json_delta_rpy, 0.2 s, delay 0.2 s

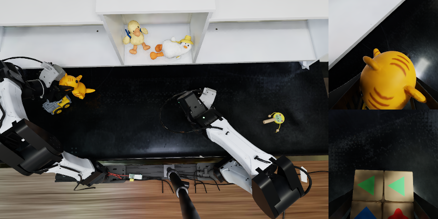R 265 -172 70, 49 -23 -84, -39 -92 2, 49. L 351 357 142, 43 -55 -72, -77 -64 4, 54. Camera 53 -1 870, 25 -2 -97, -3 -100 2

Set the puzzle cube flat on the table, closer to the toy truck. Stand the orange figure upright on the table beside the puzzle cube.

{"right": {"position": {"x": 0.0, "y": 0.1, "z": -0.3}, "grip": 0.07}, "left": {"position": {"x": 0.0, "y": -0.4, "z": -0.2}, "grip": 0.15}}
